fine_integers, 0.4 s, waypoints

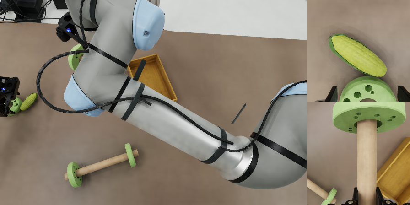R 540 103 308, 0 0 -100, 87 -50 0, 27. L 531 547 23, 0 0 -100, -100 -8 0, 87. Camera 227 -29 834, 39 -2 -92, 4 -100 4
53973,10296,30831,27213,15675,-44,2678,53125,54659,2273,-23014,21345,-36,8727

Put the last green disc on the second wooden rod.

54059,10268,30976,30530,7304,-11,775,52992,55111,1089,-22984,21380,-42,8760
